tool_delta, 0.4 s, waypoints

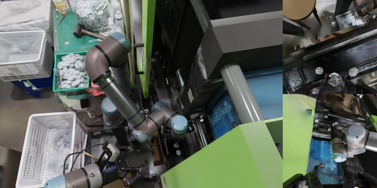R -6 760 100, 78 50 37, -43 0 90, 52. L 213 1163 258, 13 99 -2, 21 -1 98, 28. Camera 1318, 0 90 43, 100 0 0

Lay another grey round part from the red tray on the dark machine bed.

R500500500500500500499 L500494591500500499472
